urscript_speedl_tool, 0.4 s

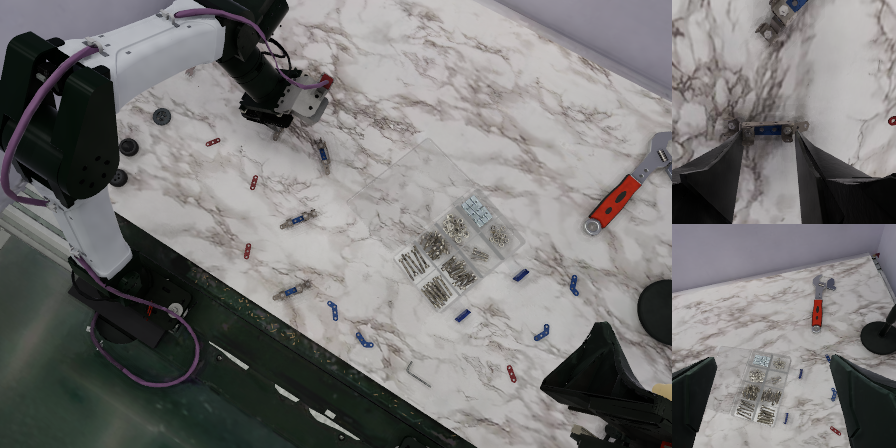R 249 367 -47, 54 17 82, 81 17 -57, 87. L -100 735 331, 44 87 -23, -45 -1 -90, 38. Camera 770, -1 98 19, 100 1 0

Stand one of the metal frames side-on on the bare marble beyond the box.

speedl(in_tool([0.000, 0.000, 0.000, 0.00, 0.00, 0.00]), a=5) # right
rq_move(0) # right
speedl(in_tool([0.002, -0.002, -0.002, 0.00, 0.00, 0.00]), a=5) # left
rq_move(255) # left
